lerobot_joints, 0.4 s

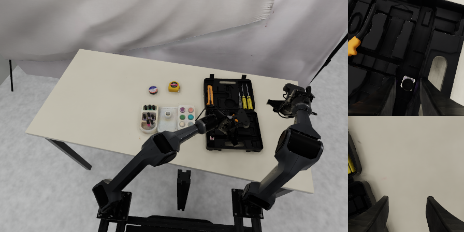R joints -23 105 -75 -1 45 1, 380 -477 136, 33 -18 -93, -46 -89 0, 40. L joints -53 146 -128 -12 48 25, 298 -256 77, 13 -49 -86, -97 -23 -1, 25. Camera -132 15 962, 51 1 -86, 0 -100 -2
{"right_j1.pos": -22.5, "right_j2.pos": 105.0, "right_j3.pos": -75.3, "right_j4.pos": -1.4, "right_j5.pos": 45.2, "right_j6.pos": 0.7, "right_grip.pos": 40, "left_j1.pos": -52.9, "left_j2.pos": 145.5, "left_j3.pos": -128.3, "left_j4.pos": -11.7, "left_j5.pos": 47.8, "left_j6.pos": 25.4, "left_grip.pos": 25}

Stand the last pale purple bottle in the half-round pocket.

{"right_j1.pos": -22.5, "right_j2.pos": 105.0, "right_j3.pos": -75.3, "right_j4.pos": -1.4, "right_j5.pos": 45.2, "right_j6.pos": 0.7, "right_grip.pos": 40, "left_j1.pos": -52.8, "left_j2.pos": 146.8, "left_j3.pos": -127.9, "left_j4.pos": -11.9, "left_j5.pos": 46.7, "left_j6.pos": 25.5, "left_grip.pos": 26}
